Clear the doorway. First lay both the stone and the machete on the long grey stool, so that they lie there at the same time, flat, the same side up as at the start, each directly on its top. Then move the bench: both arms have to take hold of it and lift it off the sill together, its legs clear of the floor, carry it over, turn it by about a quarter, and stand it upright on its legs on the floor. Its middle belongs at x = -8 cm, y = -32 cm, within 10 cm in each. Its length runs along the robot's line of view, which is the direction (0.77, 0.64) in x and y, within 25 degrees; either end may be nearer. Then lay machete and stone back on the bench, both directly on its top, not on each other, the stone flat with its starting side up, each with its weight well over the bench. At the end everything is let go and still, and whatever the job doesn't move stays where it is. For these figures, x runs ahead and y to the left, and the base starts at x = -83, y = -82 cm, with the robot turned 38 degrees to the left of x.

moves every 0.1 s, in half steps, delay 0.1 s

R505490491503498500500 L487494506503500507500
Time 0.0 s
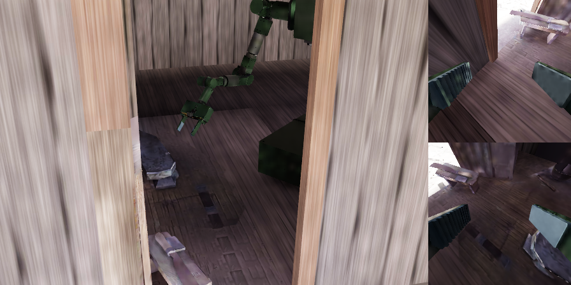C526 R466770840454567442422501562086e548737949 L625783727451567444423497563086e717739829 E500550

R506480482504494502500 L467486516506502513500
R514460460508486501500 L437472530511500530500
R523442443511482501500 L412462540518500545500
R533418422514474502500 L386448550525502557500
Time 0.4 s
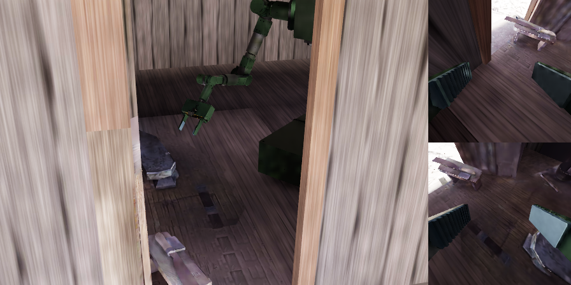C526 R469766836458570442418499558086e544735944 L617780730442562447424481562086e716739829 E500550

R541408411516468500500 L371438557529500564500
R542398405512460503495 L364434558533500566500
R544396405511452504495 L364434558534500565500
R546396407508442507490 L366430554537500562500
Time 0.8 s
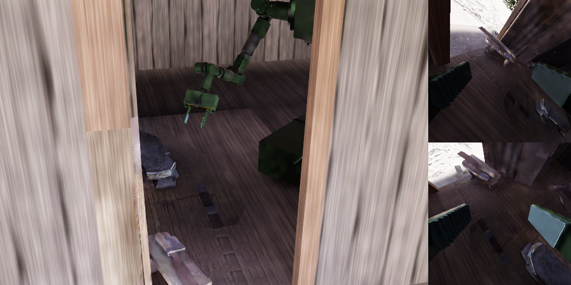C526 R478747817474576440406494534083e533728926 L591767741418539459443437553086e711739828 E500550

R547394408505436506492 L367430555539502561500
R549396412502432506488 L369428554540502560500
R548396413502430506490 L372430554542502559500
R541410426502440506490 L388438549537504552500
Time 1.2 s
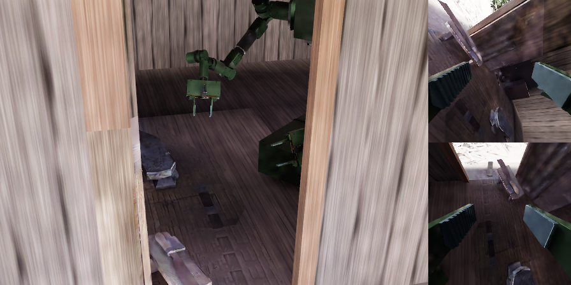C526 R490727797502578437402490485068e520713909 L563753752406510467480406528086e704737817 E500550

R532420438501450504493 L407448541529504543500e444452383
R520444458501466504495 L436462526517502530500
R511464476500480503500 L456472522511502520500
R502482490500490503500 L478484515505502509500
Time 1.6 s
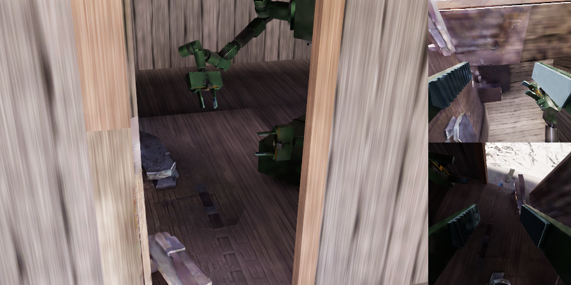C526 R497713785520578441412488455058e514698895 L547745758406490469507401509086e695729797 E500550

R497494500 L490492510
R495498504 L496496508
R495498504 L496496508
R497500503 L498496507
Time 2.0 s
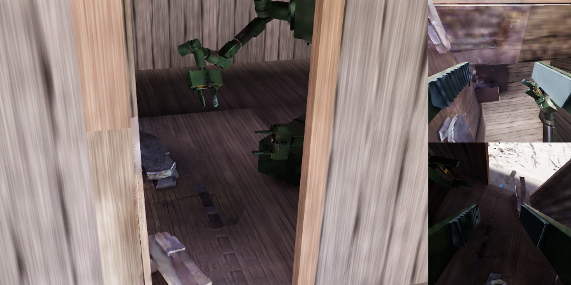C526 R498712784521578441413487452058e514696893 L546744759406489469509401508086e693729797 E500550

R496500501 L496496508
R496498501 L497498505
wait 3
B505501500
B510502500
B514503500
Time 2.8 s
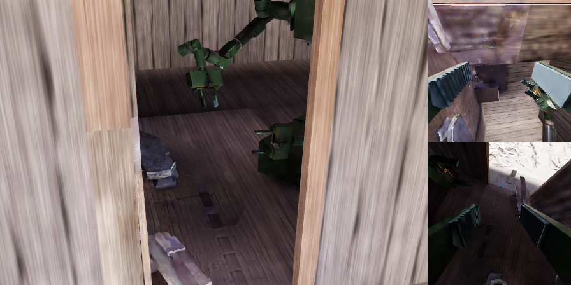C526 R498712784521578441413487452058e513696893 L545743759406488469510401508086e693729796 E500550

B518504500
B519505500
B519506500
B519506500
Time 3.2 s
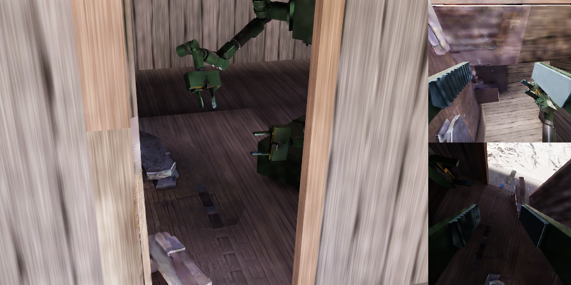C526 R496712781521578441413487452058e511696889 L543743756406488469510401508086e691729793 E500550

B519506500
B519505500
B519505499
B519505499
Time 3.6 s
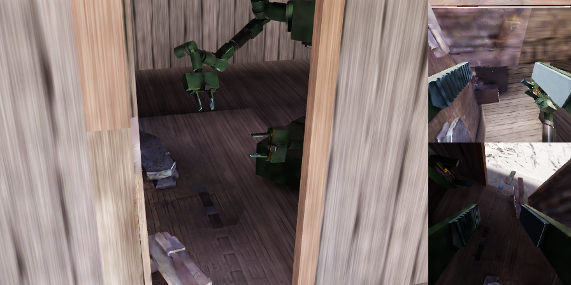C526 R494712776521578441413487452058e509696885 L541743751406488469510401508086e689729788 E500550

B519506500
B519506500
B519506500
B519506499
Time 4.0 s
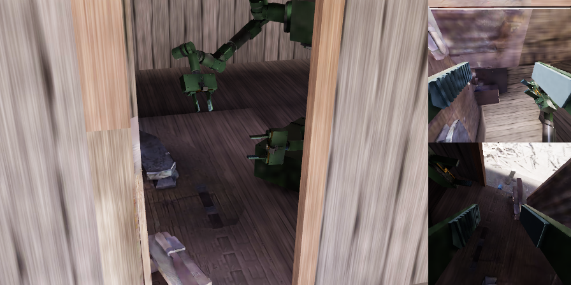C526 R491712772521578441413487452058e507696881 L539743747406488469510401508086e687729784 E500550

B519505499
B519505500
B519505500
B519505499
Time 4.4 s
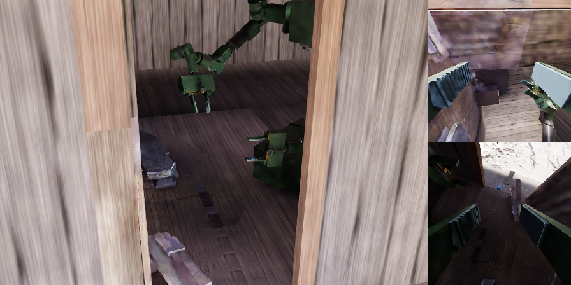C526 R489712767521578441413487452057e505696876 L537743742406488469510401508086e684729780 E500550

B519506499
B519506499
B519506500
B519506500
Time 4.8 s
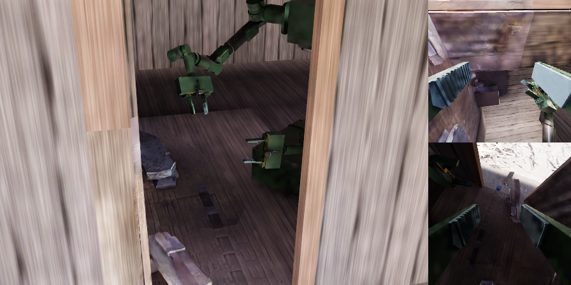C526 R487712763521578441413487452057e503696872 L534743738406488469510401508086e682729775 E500550

B519505499
B519505499
B519505500
B519506500
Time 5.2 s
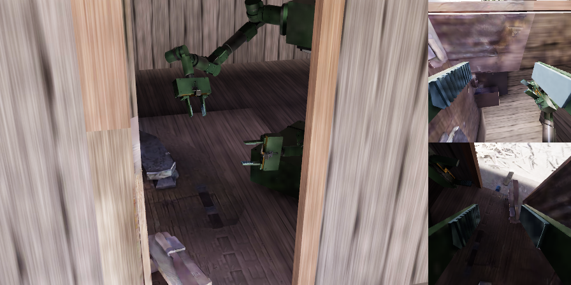C526 R485712759521578441413487452057e501696867 L532743733406488469510401508086e680729771 E500550

B519506499
B519506499
B519505499
B519505499
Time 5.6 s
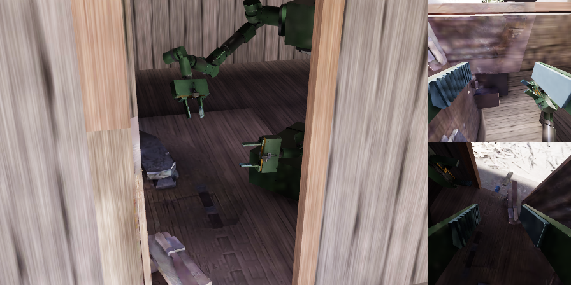C526 R482712754521578441413487452057e498696863 L530743729406488469510401508086e678729766 E500550

B519505500
B519506500
B519506499
B519506499
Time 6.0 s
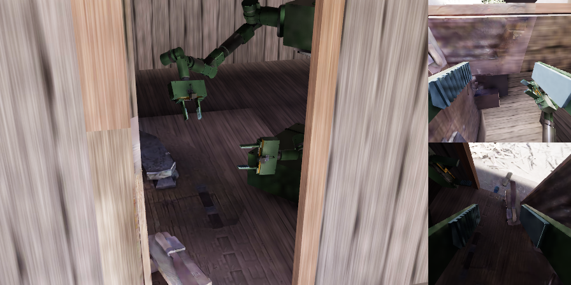C526 R480712750521578441413487452057e496696859 L527743725406488469510401508086e675729762 E500550

B519506500
B519505500
B519505499
B519505499
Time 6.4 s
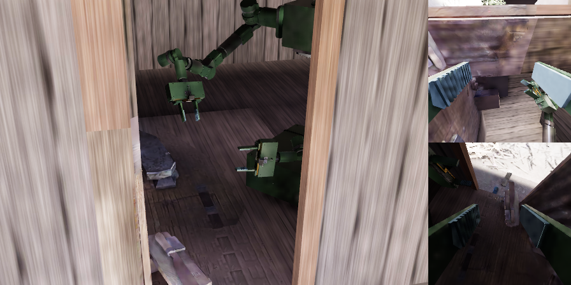C526 R478712745521578441413487452057e494696854 L525743720406488469510401508086e673729757 E500550

B519505499
B519506499
B519506500
B519506500
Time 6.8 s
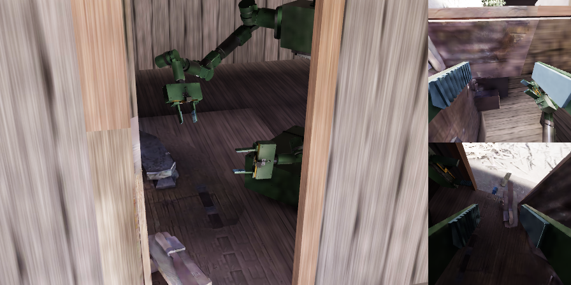C526 R475712741521578441413487453057e492696850 L523743716405488470510401508086e671729753 E500550

B519506499
B519505499
B519505500
B519505500
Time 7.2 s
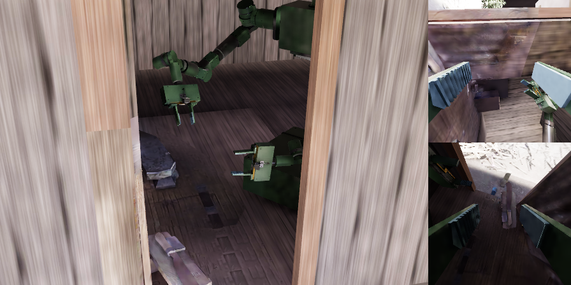C526 R473712737521578441413487453057e490696846 L521743712405488470510401508086e669729748 E500550

B519506499
B519506499
B519506499
B519506499
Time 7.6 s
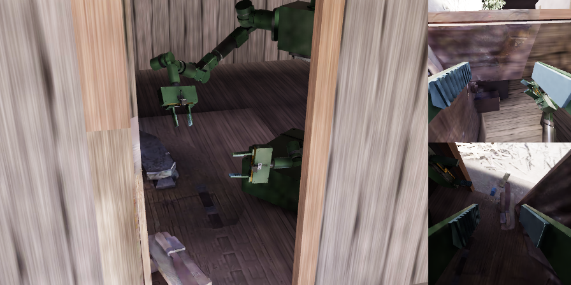C526 R471712733521578441413487453057e487696841 L518743707405488470510401508086e666729744 E500550

B519505500
B519505500
B519505499
B519505499
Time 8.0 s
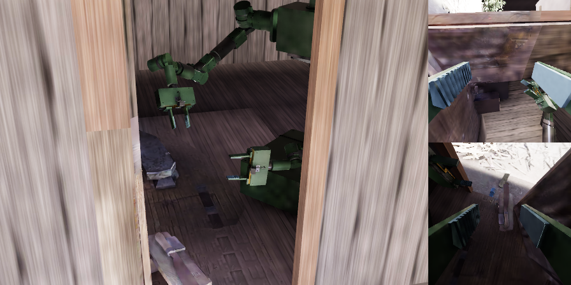C526 R469712728521578441413487453057e485696837 L516743703405488470510401508086e664729739 E500550

B519506500
B519506500
B519506499
B519506499
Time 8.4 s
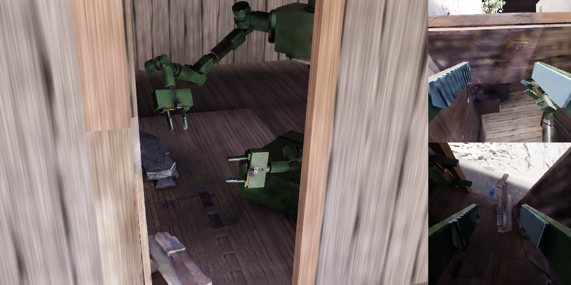C526 R466712724521578441413487453057e483696833 L514743698405488470510401508086e662729735 E500550

B519505499
B519505499
B519505500
B519506500
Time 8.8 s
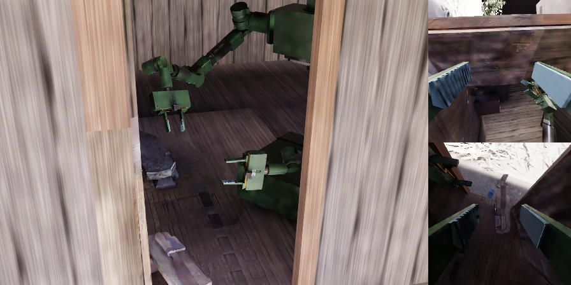C526 R464712720521578441413487453057e481696828 L511743694405488470510401508086e659729730 E500550

B519506499
B519506499
B519506499
B519505500
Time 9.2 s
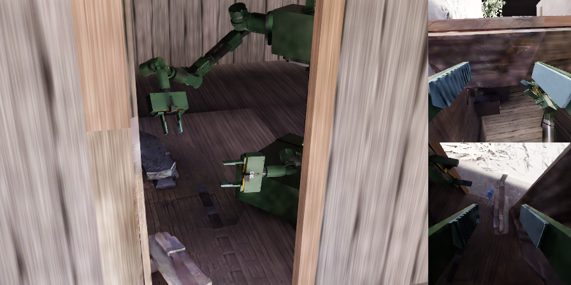C526 R462712715520578441413487453057e479696824 L509743690405488470510401508086e657729726 E500550

B519505500
B519505500
B519505499
B519506499
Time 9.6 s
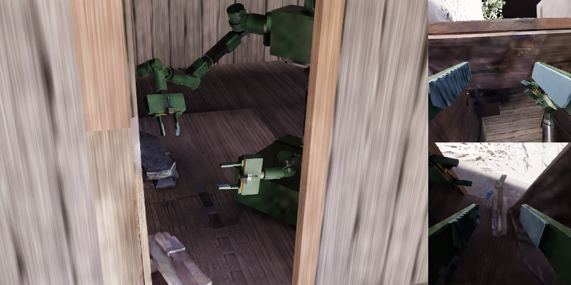C526 R460712711520578441413487453057e476696820 L507743685405488470510401508086e655729721 E500550

B519506499
B519506500
B520506500
B519505499
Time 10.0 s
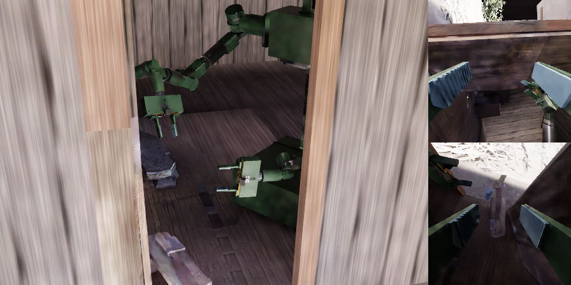C526 R457712707520578441413487453057e474696815 L504743681405488470510401508086e653729717 E500550

B519505499
B519505500
B519506499
B519506499
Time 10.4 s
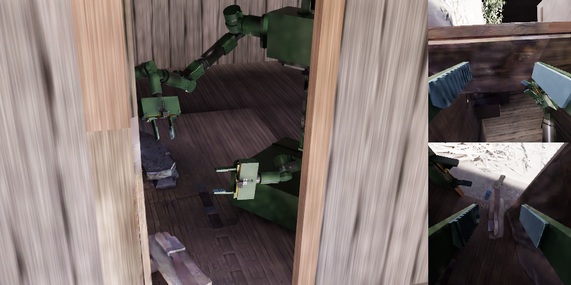C526 R455712702520578441413487453057e472696811 L502743677405488470510401508086e650729712 E500550

B519506500
B519506500
B519505499
B519505499
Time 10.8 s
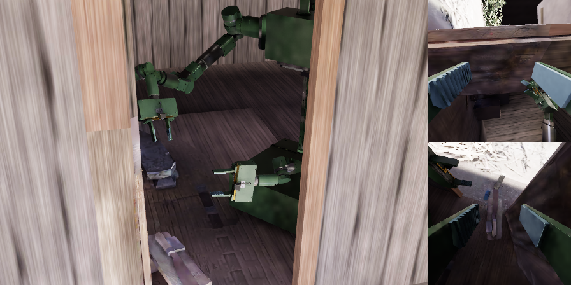C526 R453712698520578441413487453057e470696807 L500743672405488470510401508086e648729708 E500550

B515504499
B510503500
B505503500
hold
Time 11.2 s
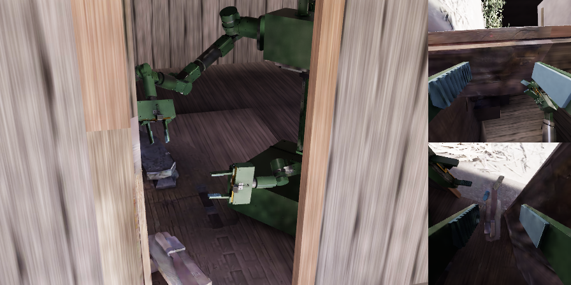C526 R451712695520578441413487453057e468696803 L498743669405488470510401508086e646729705 E500550

hold
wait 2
R500514500e500514500 L500514500e501514502
R500528500e500528500 L500528500e501528502
R500536500e500536500 L500536500e501536502
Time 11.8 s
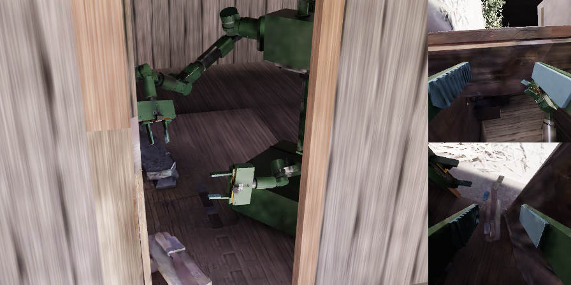C526 R451713694520578441413487453057e468697803 L498745669405488470510401508086e646730704 E500550

R500536500e500536500 L500536500e500536500
R500538500e500538500 L500536500e500536500
R500538500e500538500 L500536500e500538500
R500536500e500536500 L500536500e500538500
